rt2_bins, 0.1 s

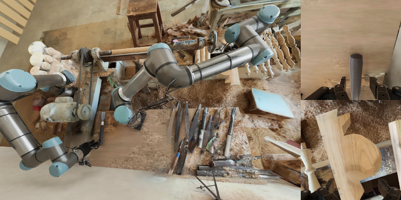R 645 -942 151, 5 1 -100, -3 100 0, 87. L -263 -196 73, 35 14 -93, -39 92 0, 50. Camera 8 -715 900, 20 27 -94, 36 -92 -18

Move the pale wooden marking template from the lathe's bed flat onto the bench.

0 128 128 128 128 128 128 1 128 128 128 128 128 128 110
